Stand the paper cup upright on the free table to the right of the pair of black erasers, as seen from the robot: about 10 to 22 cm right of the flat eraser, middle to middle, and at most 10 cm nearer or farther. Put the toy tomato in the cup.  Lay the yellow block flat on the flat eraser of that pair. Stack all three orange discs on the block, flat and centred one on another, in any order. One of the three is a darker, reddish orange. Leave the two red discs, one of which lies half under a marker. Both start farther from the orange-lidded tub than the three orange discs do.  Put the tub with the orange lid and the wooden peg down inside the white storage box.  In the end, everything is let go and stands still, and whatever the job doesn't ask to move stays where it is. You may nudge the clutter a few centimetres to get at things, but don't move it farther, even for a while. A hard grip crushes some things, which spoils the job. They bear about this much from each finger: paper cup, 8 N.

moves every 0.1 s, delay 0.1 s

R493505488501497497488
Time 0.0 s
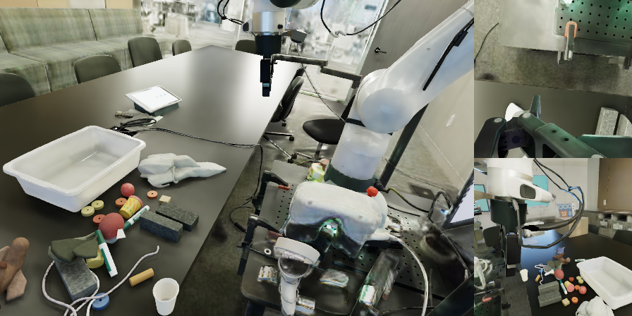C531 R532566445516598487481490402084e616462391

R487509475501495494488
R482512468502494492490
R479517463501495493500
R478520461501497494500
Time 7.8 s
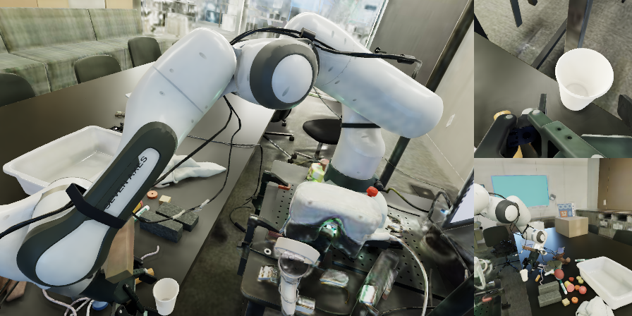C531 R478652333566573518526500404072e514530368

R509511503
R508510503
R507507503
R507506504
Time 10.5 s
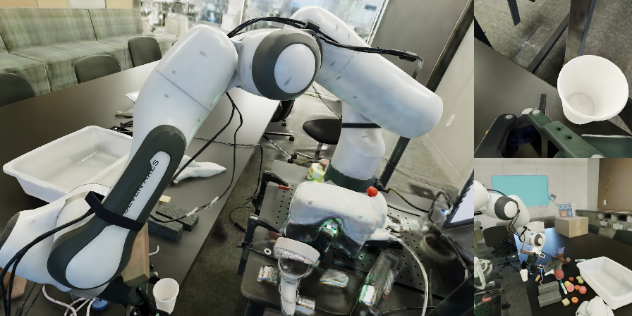C531 R483657335565574518526500404072e514526368

R499501498500501500480
R499501499500501499483
R499501499500500499493
hold
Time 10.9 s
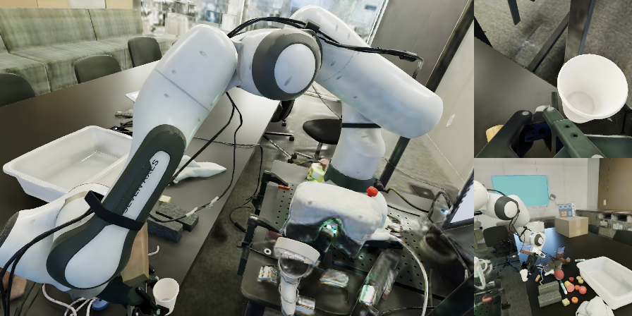C531 R483657335564575518526500404051e514526368

hold
R502501499
R502500500
R502499500
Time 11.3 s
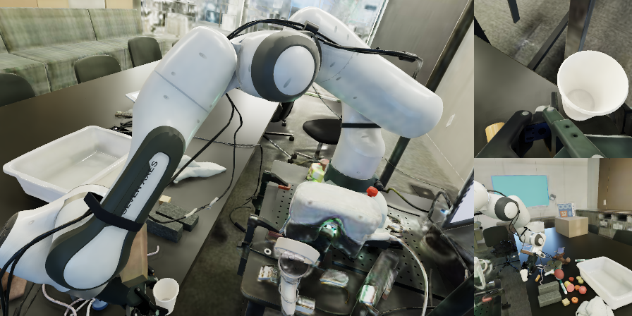C531 R482657334564575518526500403051e514527368

R502498500
R501498499
R502492500
R503486500
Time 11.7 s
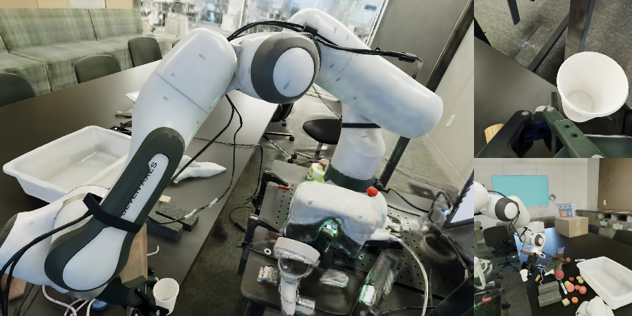C531 R483657334565574518526500404051e514527368

R504480501
R505474502
R508460508499501500500
R511448514499502500500
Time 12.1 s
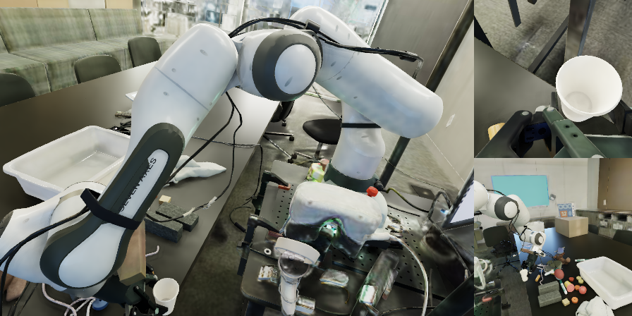C531 R482654334565574518527501404051e515525369

R514443534499503500500
R516443552499504500500
R518456562499504500500
R520469564499503500500
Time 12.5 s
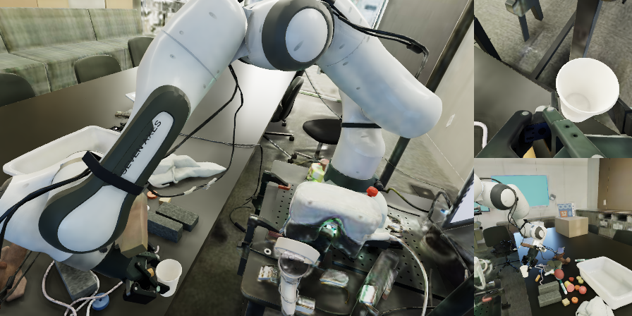C531 R482641341565574517524501403051e516513373

R520480560
R517489542
R515494540498499502500
R513496542498499503500
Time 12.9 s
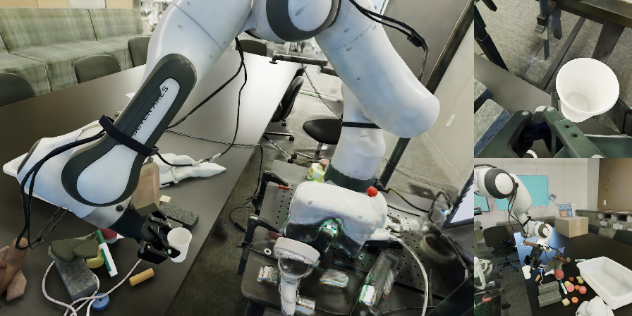C531 R485635357568572515521501402051e518504380

R512497548498499503500
R510497541498499503500
R509497544498499503500
R509497547498498504500
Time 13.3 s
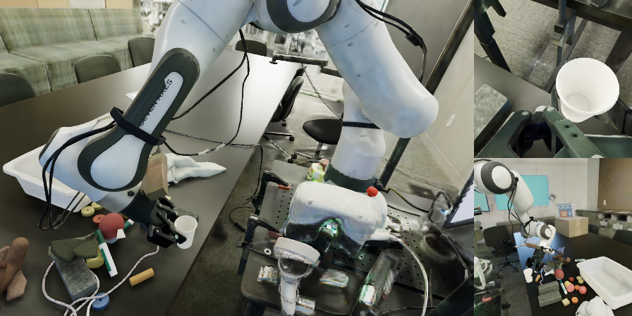C531 R486634367568572514519501402051e519500384

R510497552499498504500
R509497542499497504500
R510497543499497504500
R510497546499497504500
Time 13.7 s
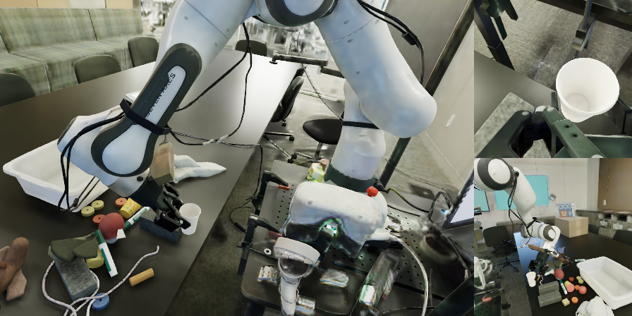C531 R487634379568572512517500402051e520498388

R510497551499498504500
R509497542499498503500
R509497543498498503500
R510498545499497503500
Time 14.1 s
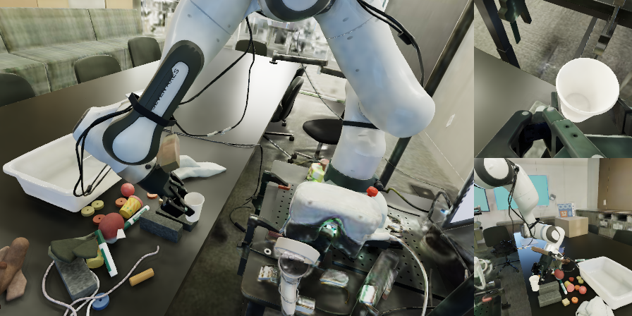C531 R488634391569572512516501401051e521496392

R510498550499497504500
R510498540499497504500
R510498542499497504500
R510498544499497503500
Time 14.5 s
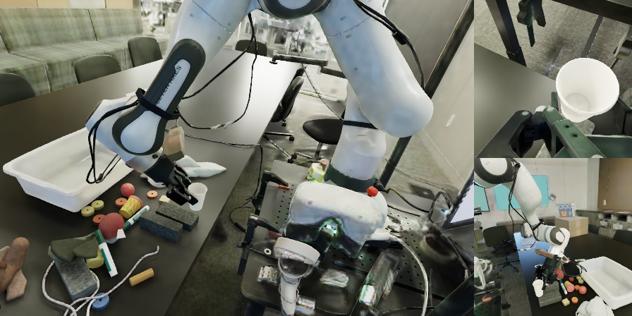C531 R489635403568572511515501401051e521495397

R510498549499497503500
R510499539498497503500
R510502541498498503500
R510505543499498503500
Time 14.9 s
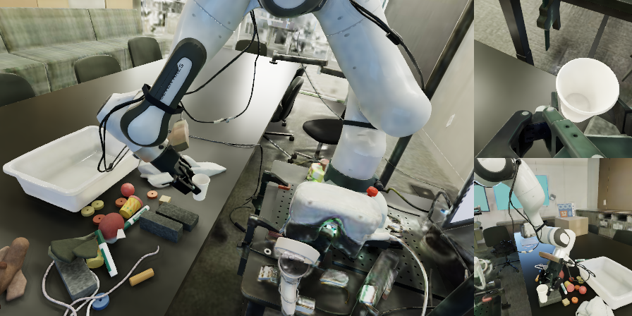C531 R490635414569572510514500401051e522495400

R510508548499497503500
R509508538499497503500
R509517535499498503500
R508526534499498503500
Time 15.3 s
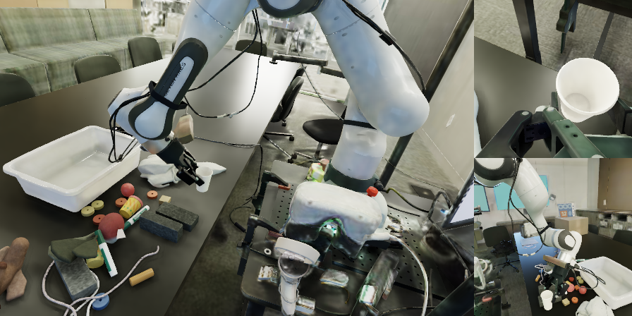C531 R492635426568572509513501401051e522496405

R508532536499497502500
R506528530499497502500
R503529522499497502500
R500528514499497502500
